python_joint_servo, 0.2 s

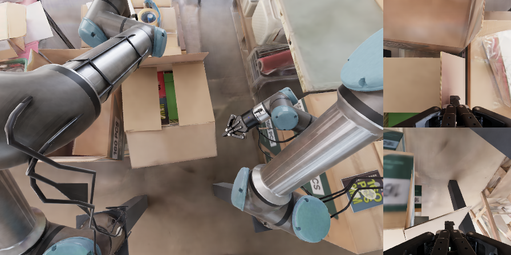R joints 57 -59 139 -130 -65 -141, 312 -214 317, -25 68 -69, -97 -20 15, 0. L joints 66 -52 87 -124 -90 66, 675 155 434, -1 0 -100, 100 1 -1, 0. Camera 168 46 1150, 23 -13 -97, -15 -98 10
right.servo_j([0.988, -1.027, 2.420, -2.262, -1.127, -2.457])
right.gripper.move(0.000)
left.servo_j([1.156, -0.915, 1.521, -2.165, -1.572, 1.154])
left.gripper.move(0.000)

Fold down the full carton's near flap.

right.servo_j([0.850, -0.637, 2.294, -2.186, -1.116, -2.735])
left.servo_j([1.107, -0.953, 1.784, -2.394, -1.573, 1.104])
